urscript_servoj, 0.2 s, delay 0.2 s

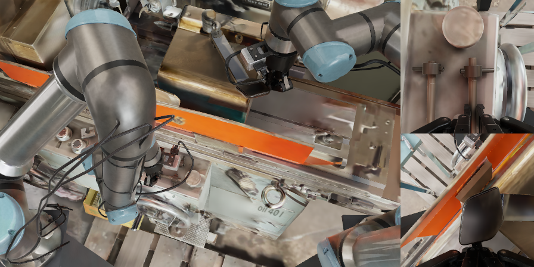R joints 112 -96 115 -108 -90 88, 344 -149 506, 0 0 -100, 91 41 0, 0. L joints 22 -41 143 -197 -91 216, 255 151 113, 2 -7 -100, -97 24 -3, 11. Camera -177 20 1315, 43 0 -90, 1 -100 1
servoj([1.9597, -1.6770, 2.0001, -1.8930, -1.5732, 1.5405]) # right
rq_move(255) # right
servoj([0.3803, -0.7073, 2.4976, -3.4372, -1.5823, 3.7710]) # left
rq_move(222) # left

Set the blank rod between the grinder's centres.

servoj([0.3387, -0.7907, 2.5352, -3.3815, -1.5450, 3.6809]) # left
rq_move(255) # left
